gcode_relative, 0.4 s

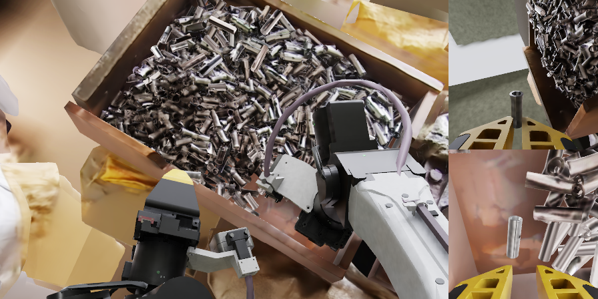R 310 -120 24, 10 0 -100, 95 -29 9, 17. L 265 73 162, 97 13 -18, -20 16 -97, 5. Camera 108 -28 702, 36 10 -93, 27 -96 0

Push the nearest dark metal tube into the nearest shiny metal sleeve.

T1 G91 G1 X-1.9 Y0.3 Z-8.0 A-0.3 B1.5 C0.4 S18.3
T2 G91 G1 X0.0 Y0.0 Z0.0 A0.0 B0.0 C0.0 S0.0
